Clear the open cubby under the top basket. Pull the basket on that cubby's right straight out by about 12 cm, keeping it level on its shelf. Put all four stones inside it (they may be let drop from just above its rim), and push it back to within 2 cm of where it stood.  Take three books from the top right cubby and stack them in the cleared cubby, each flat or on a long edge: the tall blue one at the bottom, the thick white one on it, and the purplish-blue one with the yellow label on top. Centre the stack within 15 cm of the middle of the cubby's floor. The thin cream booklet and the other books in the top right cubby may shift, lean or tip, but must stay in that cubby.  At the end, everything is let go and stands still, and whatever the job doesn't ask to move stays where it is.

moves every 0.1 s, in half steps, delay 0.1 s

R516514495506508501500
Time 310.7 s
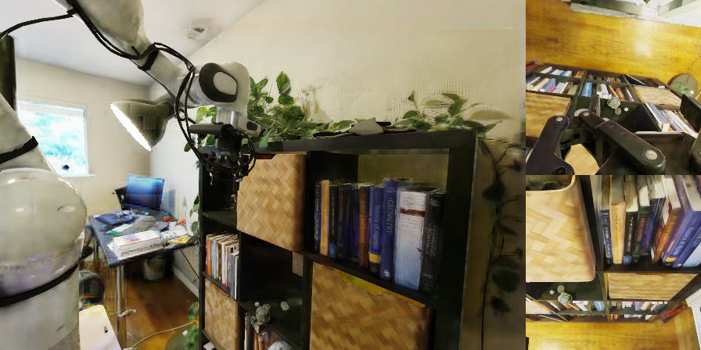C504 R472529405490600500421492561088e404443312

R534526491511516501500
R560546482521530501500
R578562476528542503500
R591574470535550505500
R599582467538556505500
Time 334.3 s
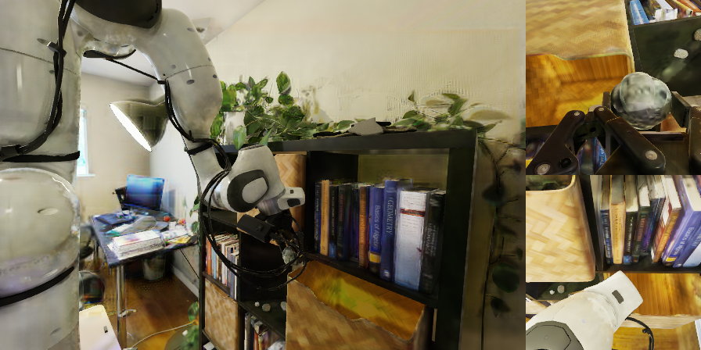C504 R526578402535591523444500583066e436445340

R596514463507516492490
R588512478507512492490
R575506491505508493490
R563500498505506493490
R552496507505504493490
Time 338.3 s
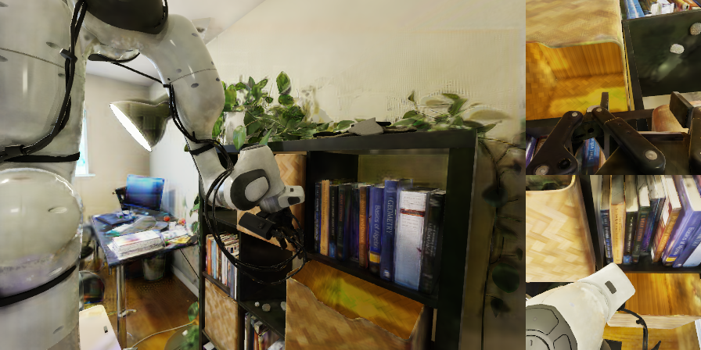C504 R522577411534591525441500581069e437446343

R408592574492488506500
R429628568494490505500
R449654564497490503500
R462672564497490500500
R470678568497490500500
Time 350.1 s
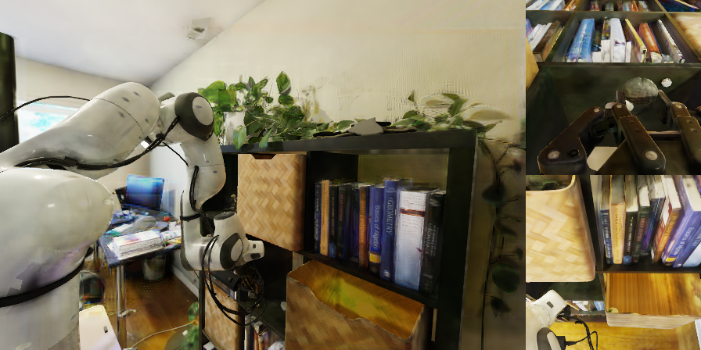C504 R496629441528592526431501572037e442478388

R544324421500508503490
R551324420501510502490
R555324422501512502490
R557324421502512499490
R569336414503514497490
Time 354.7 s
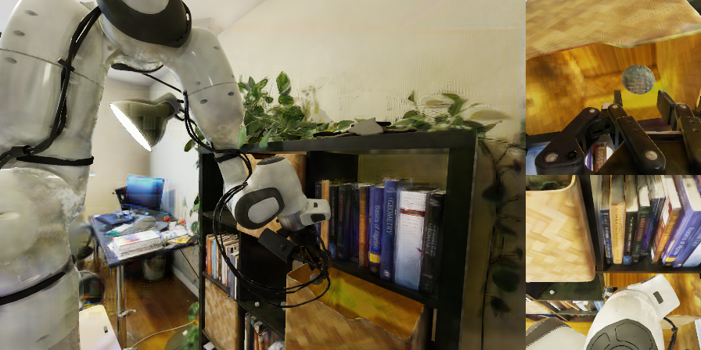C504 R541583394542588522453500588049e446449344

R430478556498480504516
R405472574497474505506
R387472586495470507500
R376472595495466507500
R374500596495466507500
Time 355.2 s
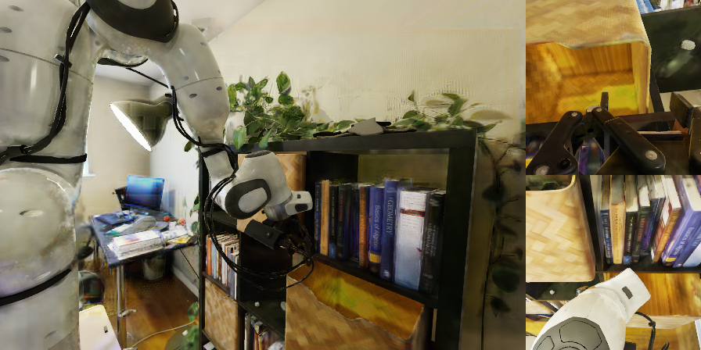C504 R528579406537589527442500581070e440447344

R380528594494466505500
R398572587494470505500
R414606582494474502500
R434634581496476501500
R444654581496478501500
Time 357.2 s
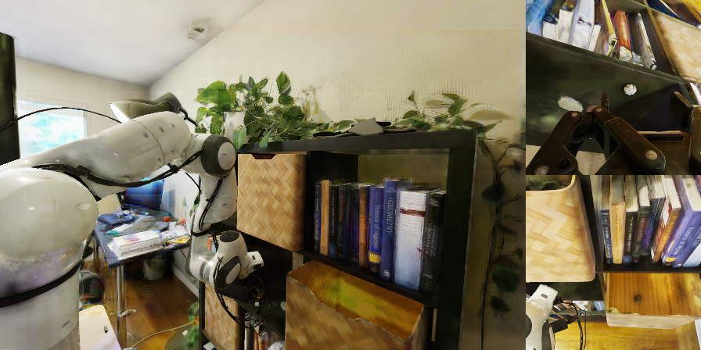C504 R491650463520589540410500544070e456502393

R509544534507492497500
R503534523506492498500
R500528516506494498500
R498524510504494499500
R496522508504494499500
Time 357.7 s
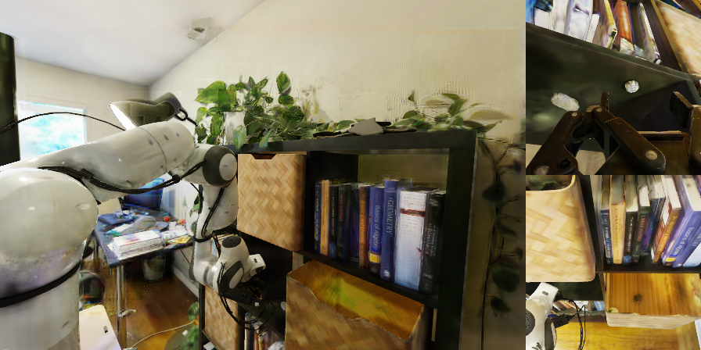C504 R493653468521588542410500544070e457508395

R495522507504494499500
R495522507504494499500
R498520504
R500516503
R501508502
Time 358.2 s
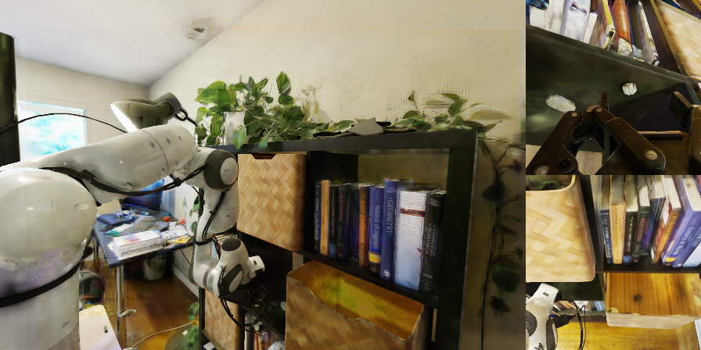C504 R492655468520587544409500542070e458511394

hold
R500496503
R498496501
R497496500
R497498497
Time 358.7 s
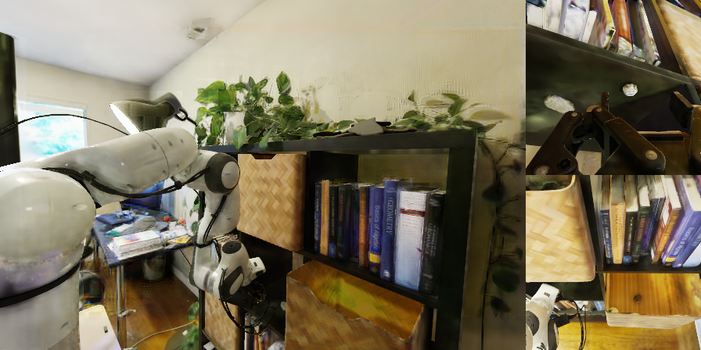C504 R493656469520587545409500541070e459512394

R497498497
R497498497
R497498497
R499498496
R499498496
R497498497
R497498497
R499498496
R499498496
R497498497
R499496498
R500496500
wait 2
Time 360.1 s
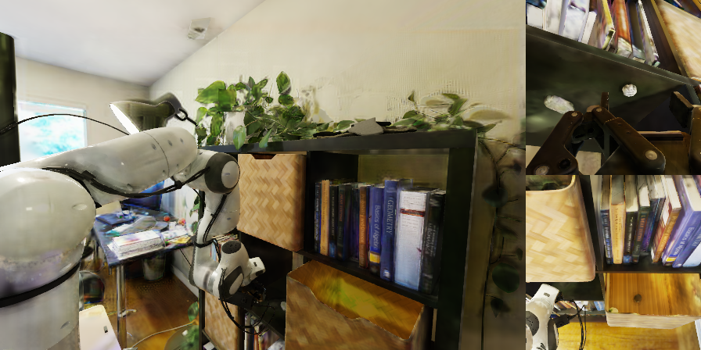C504 R493656469520587545409500541070e459512394

hold
hold
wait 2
R508512514498500501480
R517524530498500501480
R530538553500500500483
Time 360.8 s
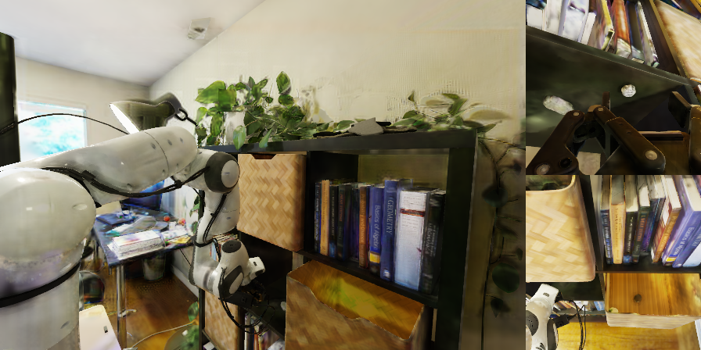C504 R492656469520588544409500541062e459512394

R538554572502502499493
R534560565
R527562553
R522556536505502496500
R517548527505502496500
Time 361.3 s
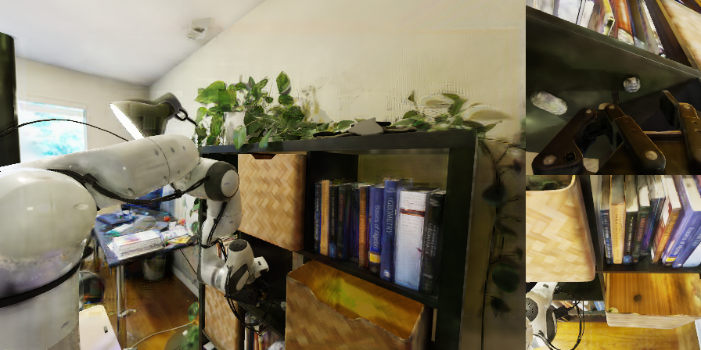C504 R496661477519588543408500540050e458518395

R516538523
R515530519
R514524514
R513520513
R510520510
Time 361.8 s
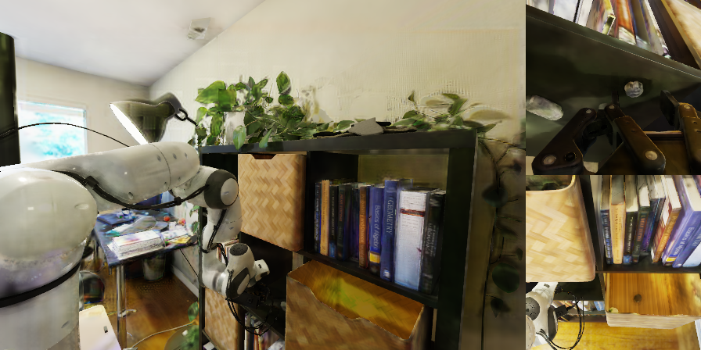C504 R497664479519588544408500540050e458523396

R509518508
R508518507
R507512505
R504506505
R503500503
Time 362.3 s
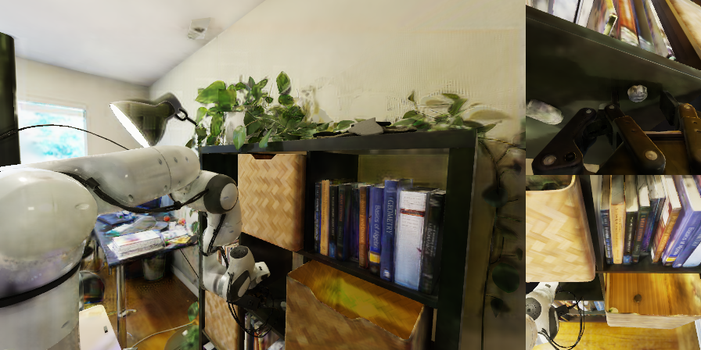C504 R498667480520588544409500541050e458526396

R501496502
R500496500
R500496497
R500496497
R500496497
R499496498
R499496498
R499496498
R497498497
R497498497
R497498497
R497498497
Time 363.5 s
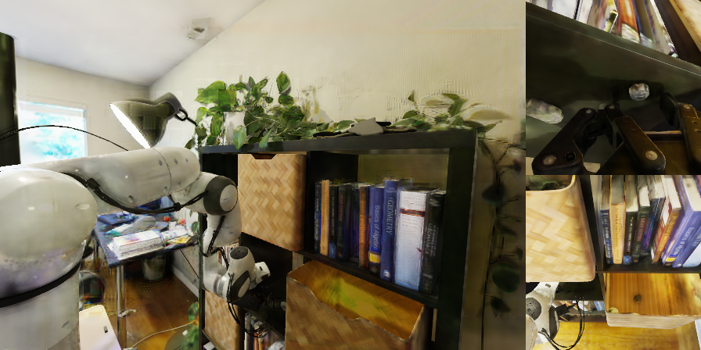C504 R498667480521587545409500541050e458527396

R497498497
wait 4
R500496500500500500460
R500498500500500500460
R500500500500500500460
R500500500500500500463
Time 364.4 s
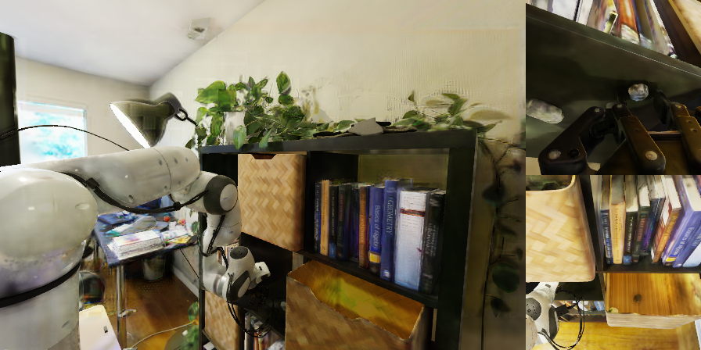C504 R498667480521587545409500541032e458527396

R500500500500500500474
R500500500500500500479
R500500500500500500479
R500500500500500500479
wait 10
R494484487
R489466473
R476442448499502506490
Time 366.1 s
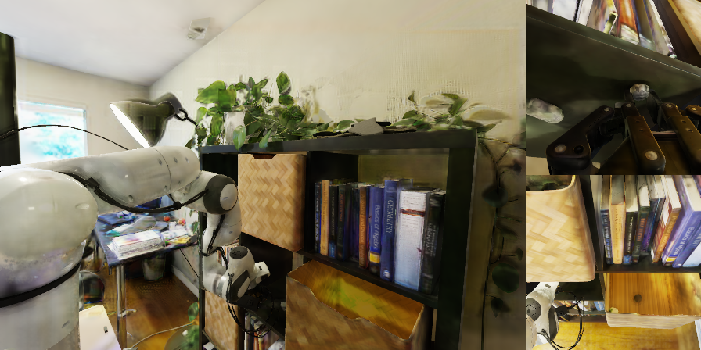C504 R498666479521587545409500541021e458525395

R468424425499502508490
R457408401497504515490
R446398385498504522490
R446384379497504525490
R452374380499506524490
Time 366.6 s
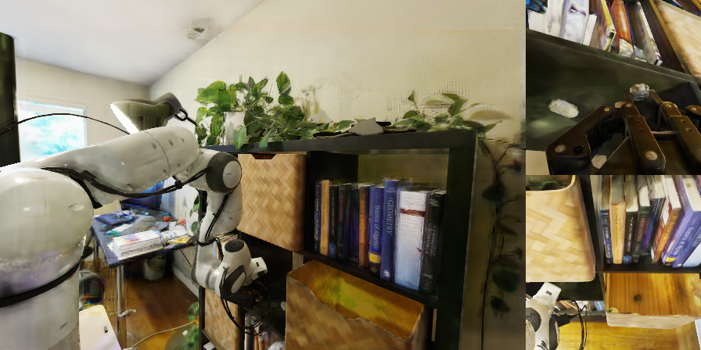C504 R493655466518588544411496545021e461509392

R471358385498508517490
R485348392497510513490
R501340402496512508490
R513334410495512504490
R525334416494514502490
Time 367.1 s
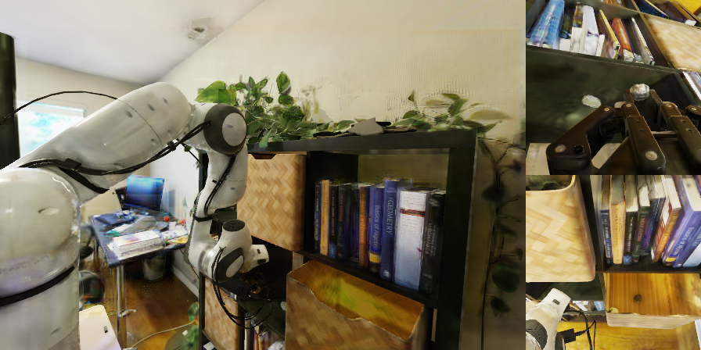C504 R493631447515590542416490553021e465483377

R533334420494514499490
R540334422493516498490
R543334422492516496490
R544334424492516496490
R545334425492516493490
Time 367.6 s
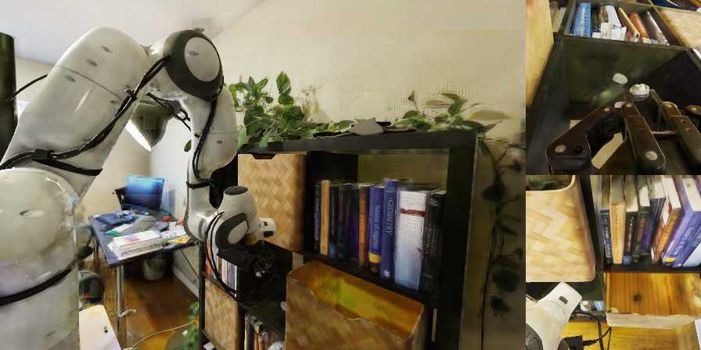C504 R501603432522590537422493563021e453459359

R559348417492520493490
R572360408494522492490
R592402398495528494490
R608440395497528493490
R615484400498526494490
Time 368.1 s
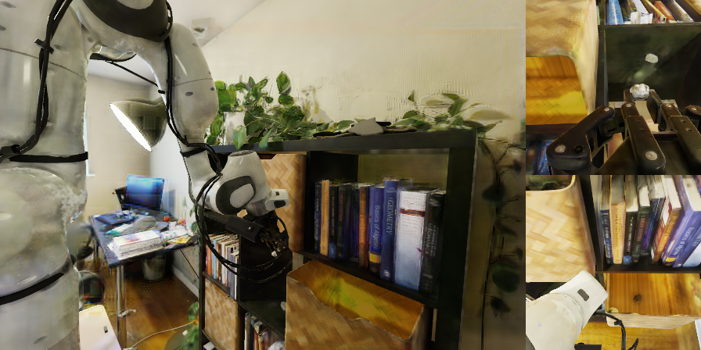C504 R515579415532590530434498575021e437446343

R620514406499526496490
R612526425500524497490
R607530445502520496490
R593528472502514496490
R578524488502510496490
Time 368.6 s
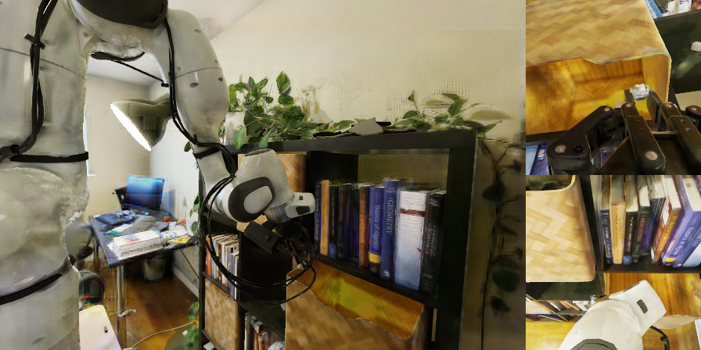C504 R532580395538589523450499586021e440446339

R562518504502504496490
R553512511
R543506515
R538502515
R533500515
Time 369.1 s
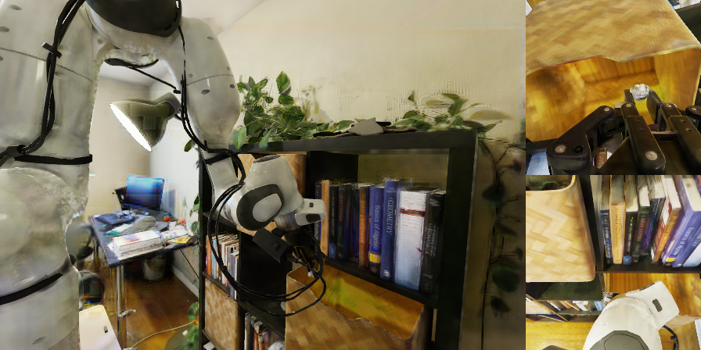C504 R537583392540589522454499589021e445448341

R531500516
R529502517
R529502517
R527502514
R519504511
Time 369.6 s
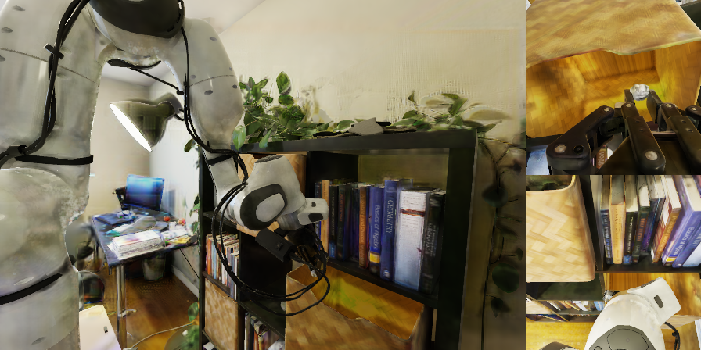C504 R540582392541589522453499588021e446449341

R511504507
R503502503
hold
R494496499
R496496498
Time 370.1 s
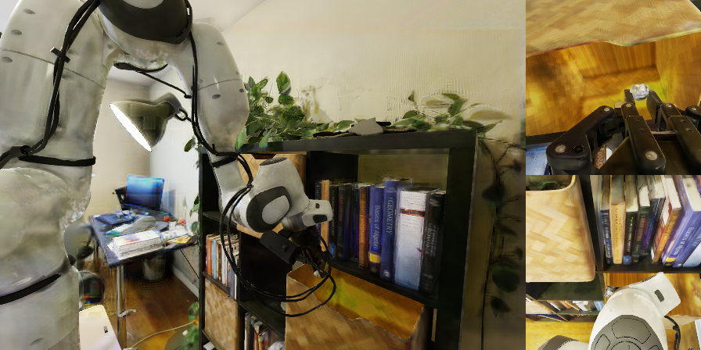C504 R542583394541588523452499588021e449450342

R496496498
R496496498
R496496498
R496496498
R496496498
R496496498
R496496498
R496496498
R495498497
R495498497
R496500498
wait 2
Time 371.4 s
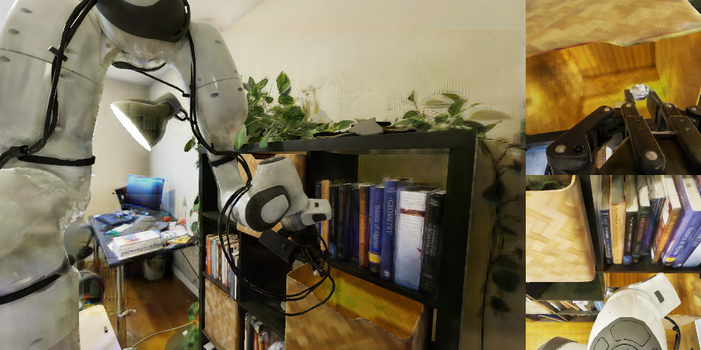C504 R541583394541588523452500588021e448450341

R499500498500502500540
R499500498500502500540
R481494515497498503540
R463488530495494504540
R433478554495490507540
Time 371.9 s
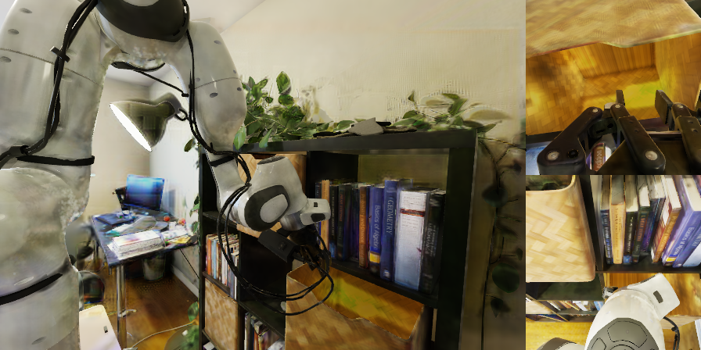C504 R540582394541588522452500588044e447449342

R410472570493488511534
R392470582492486512524
R381472585492484512514
R384502586493486511505
R390534581492486509500
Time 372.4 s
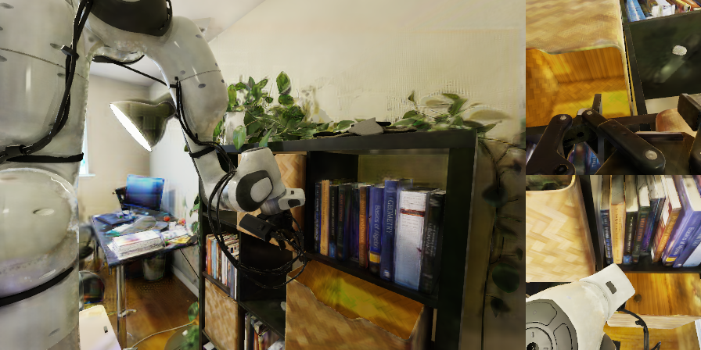C504 R523578411534591523444500583083e438447343

R413584567494490505500
R437622559495492504500
R460652553
R474670554500496500500
R484676559499494498500
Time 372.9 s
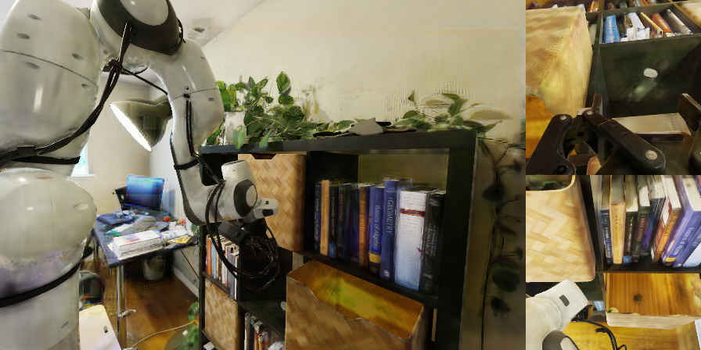C504 R504592422528593524439498580083e439450353

R489678566498494494500
R495678571499494493500
R501676574500498490500
R514672584503502487500
R524668591506506485500
